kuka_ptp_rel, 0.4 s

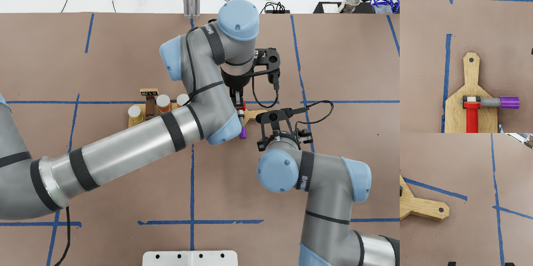R joints 20 -68 112 -107 66 68, 435 -281 100, 52 -39 -76, 2 -88 47, 57. L joints -34 -164 -55 -100 -114 20, 536 -132 138, 0 -12 -99, -100 -3 0, 42. Camera 173 -11 813, 35 -2 -94, -2 -100 2

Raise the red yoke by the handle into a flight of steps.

R: GRIP(57.5)
L: PTP_REL {A1 0.46, A2 -0.30, A3 2.46, A4 -2.32, A5 0.33, A6 -0.32}
L: GRIP(41.9)
